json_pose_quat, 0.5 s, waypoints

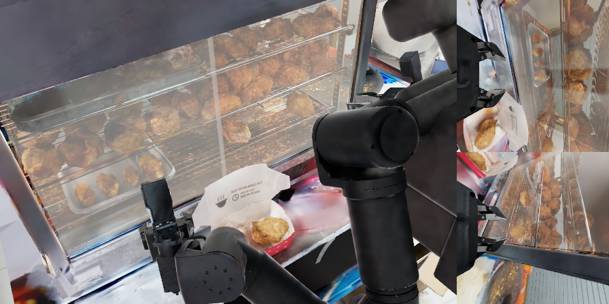R 305 -94 256, 89 35 -29, 36 -93 0, 39. L 272 476 194, 84 -23 -50, -25 -97 2, 67. Camera -325 627 851, 69 -37 -62, -52 -85 -7
{"right": {"position": [0.305, -0.094, 0.256], "rotation": [0.112, -0.790, -0.147, -0.585], "gripper": 0.039}, "left": {"position": [0.272, 0.476, 0.194], "rotation": [0.071, 0.859, -0.107, 0.496], "gripper": 0.067}}

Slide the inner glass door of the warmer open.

{"right": {"position": [0.285, -0.112, 0.252], "rotation": [0.118, -0.800, -0.164, -0.565], "gripper": 0.093}, "left": {"position": [0.305, 0.546, 0.240], "rotation": [0.021, 0.818, -0.028, 0.574], "gripper": 0.011}}
